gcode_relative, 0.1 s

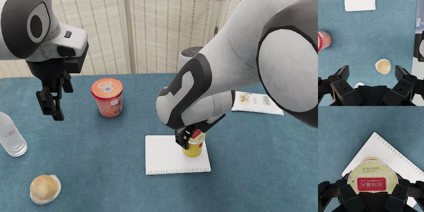R 407 -83 75, -7 -8 -99, -69 72 0, 64. L 332 253 315, 0 -1 -100, -100 -3 0, 85. Camera -88 13 767, 68 2 -73, 3 -100 0

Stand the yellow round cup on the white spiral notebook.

T1 G91 G1 X0.7 Y-0.3 Z-2.7 A0.0 B0.0 C0.0 S24.4
